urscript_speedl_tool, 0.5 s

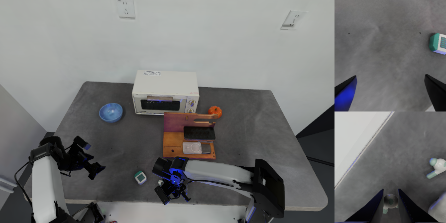R 51 772 203, -3 100 1, -62 -2 78, 15. L -274 677 274, 41 84 35, 80 -14 -59, 77. Camera 812, 2 77 64, 100 -3 0

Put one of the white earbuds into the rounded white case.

speedl(in_tool([-0.016, 0.027, -0.011, -0.02, 0.08, 0.70]), a=5) # right
rq_move(231) # right
speedl(in_tool([0.000, 0.000, 0.000, 0.00, 0.00, 0.00]), a=5) # left
rq_move(27) # left
